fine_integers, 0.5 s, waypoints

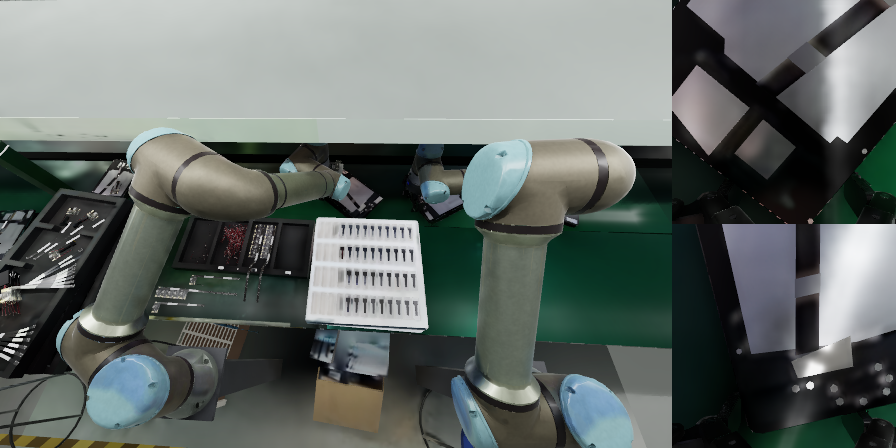R 647 -239 -18, -1 0 -100, -96 -28 1, 82. L 695 120 -15, -1 -1 -100, -100 5 1, 82. Camera 70 9 907, 45 5 -89, 4 -100 -3
64718,-23870,-1770,25045,-18789,-97,8211,69483,11958,-1531,21530,-22665,-69,8220

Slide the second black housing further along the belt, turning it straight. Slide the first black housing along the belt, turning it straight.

63571,-29460,-1144,26365,-16896,-104,8237,72025,7814,-1671,19875,-24001,15,8196
